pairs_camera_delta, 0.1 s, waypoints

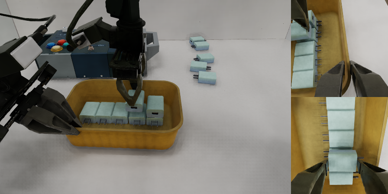R -24 -9 415, -1 79 61, 8 -61 79, 47. L -126 56 349, 73 56 38, -17 69 -70, 6. Camera 310, -2 -80 -60

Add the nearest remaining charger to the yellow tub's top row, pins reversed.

R: position x=+6 y=+10 z=+3 rotation rx=-0.7 ry=+0.7 rz=+0.1 grip=-10 | L: position x=+0 y=+0 z=+0 rotation rx=+0.1 ry=+0.0 rz=-0.1 grip=-6
